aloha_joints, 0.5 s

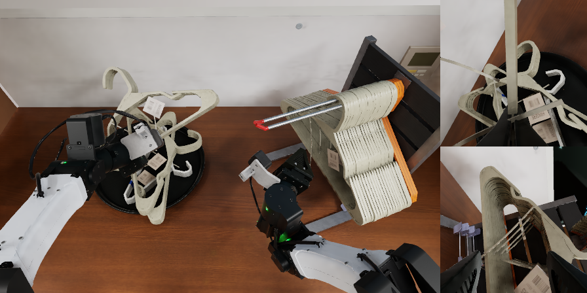R joints 33 88 30 57 56 -71, 379 -175 217, 92 -40 -1, -11 -29 95, 61. L joints 2 86 62 -16 24 59, 427 194 205, 71 -39 -58, -69 -49 -52, 4. Camera -7 -7 779, 60 2 -80, 1 -100 -1
[0.038, 1.493, 1.077, -0.272, 0.413, 1.030, 0.04, 0.577, 1.534, 0.515, 1.001, 0.974, -1.240, 0.65]

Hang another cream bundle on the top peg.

[0.019, 1.667, 0.840, 0.494, 1.073, 1.555, 0.00, 0.886, 0.805, 0.503, 0.477, 0.997, -0.355, 0.55]
